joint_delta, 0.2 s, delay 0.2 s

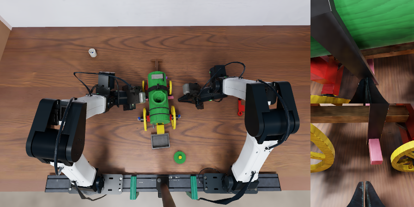R joints 4 122 64 -28 -59 -84, 340 -85 40, -2 86 -51, 100 1 -1, 0. L joints -5 110 46 5 55 71, 342 75 65, 21 -84 -51, -96 -7 -28, 0. Camera 56 27 794, 34 0 -94, 0 -100 0

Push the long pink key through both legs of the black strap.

R471504525467498458500
